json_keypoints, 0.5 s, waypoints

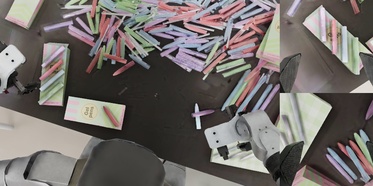R 217 -214 60, 3 2 -100, 79 61 4, 82. L 188 324 100, 48 -28 -83, -49 -87 1, 82. Camera 92 -3 951, 15 5 -99, 32 -95 0
{"right": {"points": [213.0, -215.8, 180.0, 176.7, -245.3, 58.3, 257.4, -182.7, 62.0]}, "left": {"points": [130.7, 357.2, 199.5, 163.5, 279.6, 100.1, 212.7, 368.4, 98.9]}}

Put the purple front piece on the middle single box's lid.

{"right": {"points": [240.1, -135.7, 170.2, 194.9, -163.7, 51.1, 281.7, -109.9, 49.3]}, "left": {"points": [130.8, 356.9, 199.7, 163.4, 279.2, 100.2, 213.0, 368.3, 99.1]}}
